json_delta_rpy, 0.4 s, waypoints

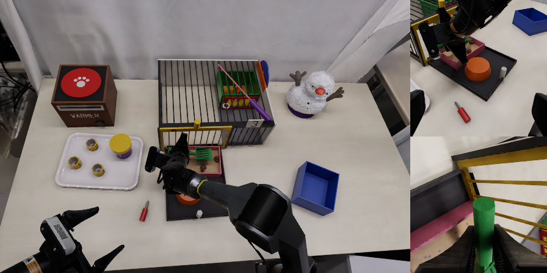R 378 -8 77, 67 -7 -74, 71 -21 67, 16. L 109 158 231, 56 -70 -44, -78 -63 1, 99. Camera 3 3 867, 48 -11 -87, -3 -99 10

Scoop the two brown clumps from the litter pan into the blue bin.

{"right": {"position": {"x": 1.0, "y": -13.3, "z": 4.5}, "rotation": {"roll": 19.3, "pitch": 0.1, "yaw": -1.9}, "grip": 0.00}, "left": {"position": {"x": -0.3, "y": 0.2, "z": -0.6}, "rotation": {"roll": 0.1, "pitch": 0.0, "yaw": 0.3}, "grip": 1.00}}
